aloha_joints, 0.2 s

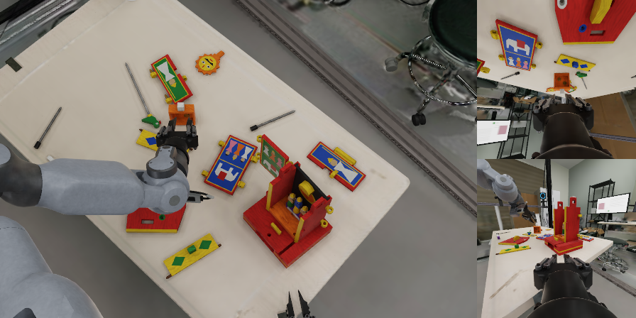R joints -59 64 -23 85 17 13 -12, 378 114 43, 55 81 -21, 83 -56 -1, 20. L joints 49 -16 22 -99 80 22 55, 456 578 108, 57 59 -57, -74 67 -5, 30. Camera 106 -6 1335, 28 31 -91, 74 -67 0
[0.853, -0.277, 0.384, -1.730, 1.397, 0.388, 0.959, 0.33, -1.036, 1.116, -0.405, 1.478, 0.292, 0.223, -0.202, 0.22]

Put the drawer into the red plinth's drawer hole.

[0.862, -0.299, 0.329, -1.699, 1.414, 0.322, 0.999, 0.35, -1.036, 1.116, -0.405, 1.478, 0.292, 0.223, -0.202, 0.21]
